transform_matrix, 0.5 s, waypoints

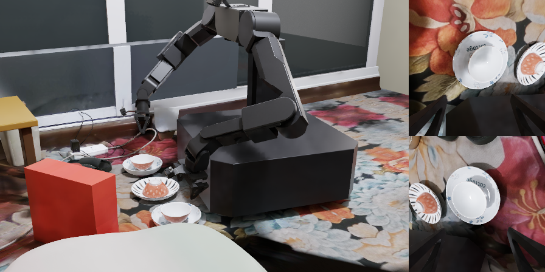R 439 -363 169, 13 37 -92, -20 -90 -39, 89. L 402 283 175, 17 -32 -93, 25 -90 35, 89. Base. Camera 778 1689 895, -28 -90 -34, -95 30 0
right matrix: 0.972 -0.197 0.128 0.439 -0.231 -0.900 0.370 -0.363 0.043 -0.389 -0.920 0.169; gripper: 0.089
left matrix: 0.954 0.247 0.167 0.402 0.290 -0.902 -0.320 0.283 0.072 0.354 -0.933 0.175; gripper: 0.089
base: 0.000 0.000 0.000

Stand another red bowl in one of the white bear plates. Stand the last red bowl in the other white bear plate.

done
